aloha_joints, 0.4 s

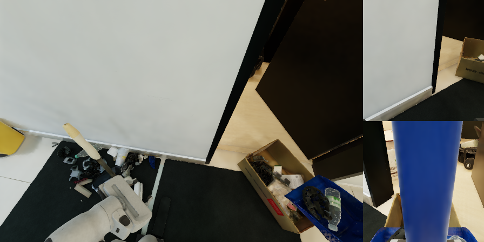R joints 35 -47 -86 -99 14 100 -43, 287 -737 514, 72 49 -49, 56 -83 0, 20. L joints -11 -84 14 -160 -10 123 75, 259 235 569, 67 -42 -62, -53 -85 1, 78. Camera 202 55 1186, 54 11 -83, 18 -98 -2
[-0.191, -1.472, 0.241, -2.800, -0.170, 2.147, 1.306, 1.00, 0.612, -0.826, -1.506, -1.728, 0.237, 1.751, -0.750, 0.26]

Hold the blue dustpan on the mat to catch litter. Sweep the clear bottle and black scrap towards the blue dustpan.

[-0.315, -1.431, 0.298, -2.756, -0.204, 2.101, 1.429, 1.00, 0.614, -0.784, -1.479, -1.732, 0.223, 1.762, -0.722, 0.00]
